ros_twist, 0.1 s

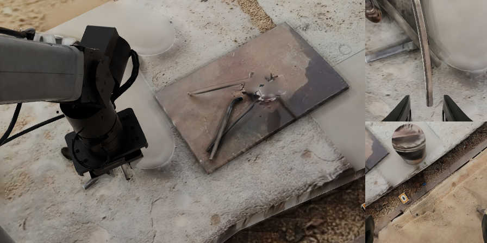R 274 -275 395, 44 -1 -90, -2 -100 1, 98. L 243 222 63, -3 1 -100, 56 -83 -3, 30. Camera -1 -3 701, 45 19 -87, 17 -98 -13

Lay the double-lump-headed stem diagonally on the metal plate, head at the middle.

right_twist: {linear: {x: 0.000, y: 0.000, z: 0.000}, angular: {x: 0.00, y: 0.00, z: 0.00}}
right_gripper: {position: 0.098}
left_twist: {linear: {x: -0.003, y: 0.000, z: -0.014}, angular: {x: -0.01, y: 0.06, z: 0.03}}
left_gripper: {position: 0.030}
